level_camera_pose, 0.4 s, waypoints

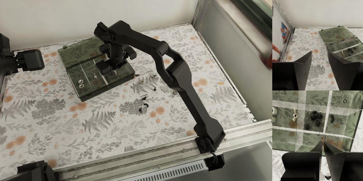R -96 636 526, -12 99 11, 79 3 61, 2. L -392 434 392, -16 67 73, 98 1 21, 35. Camera 716, 0 84 54, 100 0 0
R476659381488599511579503561002 L402609348484567573598501521035

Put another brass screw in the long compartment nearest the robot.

R476662381487599512580503561000
